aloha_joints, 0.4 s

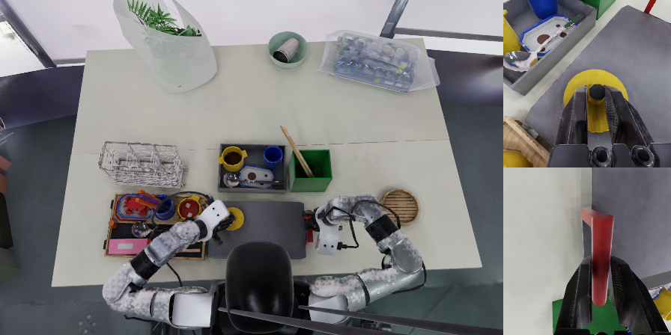R joints -50 -79 42 -10 -13 -57 61, 208 -148 76, 2 34 -94, 4 94 34, 15. L joints -20 66 -16 -42 -63 48 -9, 237 65 82, 42 -66 -62, -83 -55 3, 15. Camera -26 20 1103, 37 -1 -93, -3 -100 0
[-0.346, 1.158, -0.284, -0.735, -1.098, 0.843, -0.156, 0.18, -0.877, -1.381, 0.742, -0.176, -0.229, -1.002, 1.069, 0.18]

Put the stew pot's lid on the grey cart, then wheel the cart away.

[-0.340, 1.119, -0.357, -0.712, -0.987, 0.795, -0.178, 0.00, -0.877, -1.381, 0.742, -0.176, -0.229, -1.002, 1.069, 0.00]
